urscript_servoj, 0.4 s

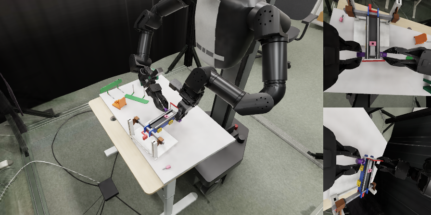R joints -40 -49 93 -74 -13 -38 22, 288 -63 101, 0 88 -48, 94 16 30, 21. L joints -31 36 -69 -128 14 85 -23, 269 46 106, 7 -27 -96, -99 -17 -3, 19. Camera 788 645 964, -40 -59 -70, -83 56 0
servoj([-0.7053, -0.8608, 1.6270, -1.3001, -0.2346, -0.6706, 0.3881]) # right
rq_move(196) # right
servoj([-0.5400, 0.6280, -1.2080, -2.2368, 0.2358, 1.4906, -0.4048]) # left
rq_move(201) # left

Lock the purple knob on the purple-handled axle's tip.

servoj([-0.6363, -0.8684, 1.5786, -1.2757, 0.1704, -0.7471, -0.0195]) # right
rq_move(255) # right
servoj([-0.5400, 0.6280, -1.2078, -2.2376, 0.2358, 1.4896, -0.4048]) # left
rq_move(255) # left
